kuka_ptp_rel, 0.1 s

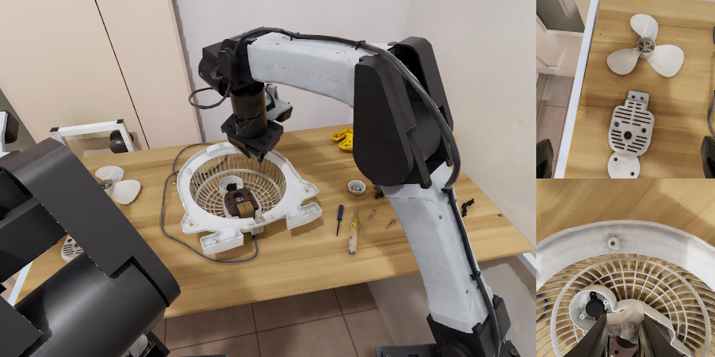R joints 40 126 118 -70 11 75, 382 61 117, 27 -2 -96, -57 -81 -15, 21. L joints 53 65 59 -49 24 30, 227 411 198, 63 17 -75, 27 -96 1, 97. Camera -140 38 538, 73 0 -68, -4 -100 -4

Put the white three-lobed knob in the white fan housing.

R: PTP_REL {A1 0.02, A2 0.18, A3 -3.20, A4 3.46, A5 0.01, A6 0.75}
R: GRIP(16.0)
L: GRIP(98.2)
